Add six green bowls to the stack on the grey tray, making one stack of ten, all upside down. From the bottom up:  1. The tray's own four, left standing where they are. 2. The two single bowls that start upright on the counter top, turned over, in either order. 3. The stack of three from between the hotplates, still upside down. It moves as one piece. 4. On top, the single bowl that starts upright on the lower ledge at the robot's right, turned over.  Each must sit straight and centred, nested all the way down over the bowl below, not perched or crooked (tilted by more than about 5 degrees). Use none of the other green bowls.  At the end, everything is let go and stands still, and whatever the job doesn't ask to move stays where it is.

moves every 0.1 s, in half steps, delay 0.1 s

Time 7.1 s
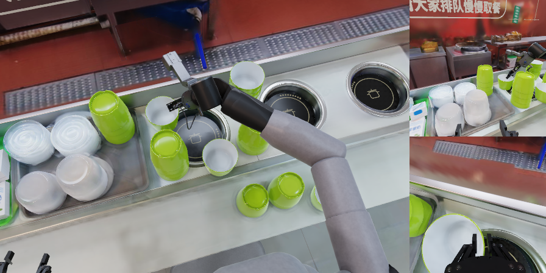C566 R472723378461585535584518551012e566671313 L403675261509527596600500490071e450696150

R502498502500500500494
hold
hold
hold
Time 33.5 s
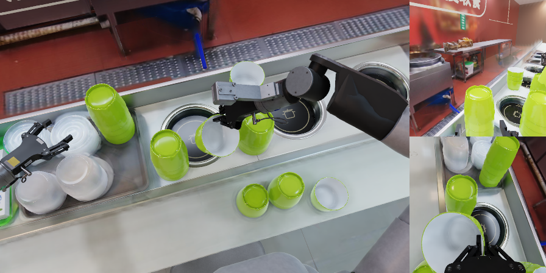C566 R503678342431571511495480598003e617633292 L406677336558523578580500440071e400678211

R480456498524496530498
R478462497524496530498
R478466497524498530498
R474468496522498530498
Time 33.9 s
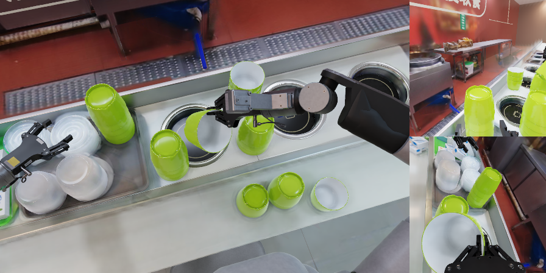C566 R499668342417551521499461592003e624639289 L406677336558523578580500440071e400678211

R472470496522496530498
R470472495524496530498
R468474495523498528498
R464476494523498528498
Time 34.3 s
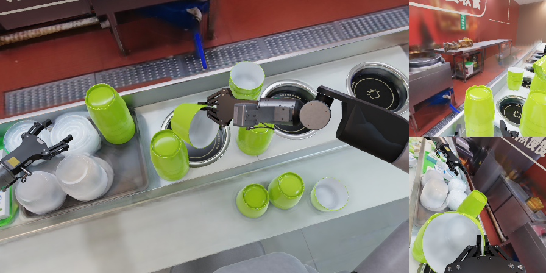C566 R493660342407527527508445583003e626644289 L406677336558523578580500440071e400678211

R462476494522496530498
R461478493523494528498
R458480495523496528498
R456476494522496530498
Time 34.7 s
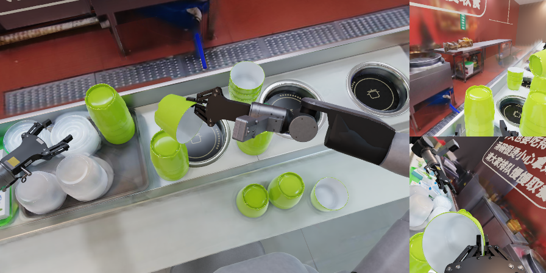C566 R484652342404498527522432571003e622647294 L406677336558523578580500440071e400678211

R455478492521496527498
R454474494521496527498
R455470492523496528498
R452468493523496528498
